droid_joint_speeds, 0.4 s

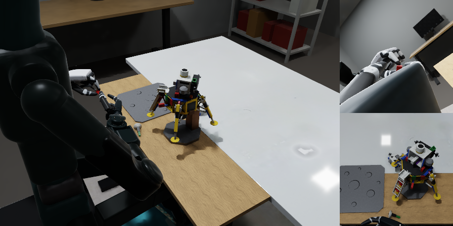R joints -34 -20 74 -22 52 13 -25, 238 152 163, 2 95 32, 74 20 -64, 34, tips -29 54 215, -22 103 208, -28 67 143, -46 80 131, -69 90 130. L joints 32 48 -11 -38 51 -7 22, 224 195 153, 49 -74 -45, 74 8 67, 11, tips 9 78 217, 3 111 213, 16 74 153, 34 84 140, 58 94 142. Camera -34 -789 747, 42 69 -58, 85 -52 -1

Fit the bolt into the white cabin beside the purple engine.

[-0.19, -0.04, 0.24, -0.02, 0.16, -0.09, -0.16, 0.57, 0.000, 0.000, 0.000, 0.000, 0.000, 0.000, 0.000, 0.000, 0.000, 0.000, 0.000, 0.000, 0.000, 0.000, 0.000, -0.01, 0.05, -0.06, 0.00, 0.00, 0.06, 0.05, 1.00, 0.000, 0.000, 0.000, 0.000, 0.000, 0.000, 0.000, 0.000, 0.000, 0.000, 0.000, 0.000, 0.000, 0.000, 0.000]
